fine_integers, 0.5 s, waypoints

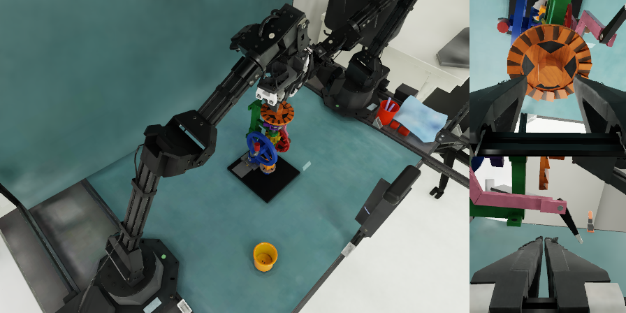R 59 -75 284, 2 100 2, -12 -2 99, 0. L -15 -3 317, 3 -4 -100, 20 -98 5, 40. Camera -332 450 824, 43 -42 -80, -69 -72 0
5850,-7549,28424,-1073,21310,21740,0,-1450,-296,31731,30820,3052,455,3967

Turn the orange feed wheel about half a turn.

6516,-6971,29323,-1144,21566,21633,0,-1449,-279,31745,30815,3063,469,4052
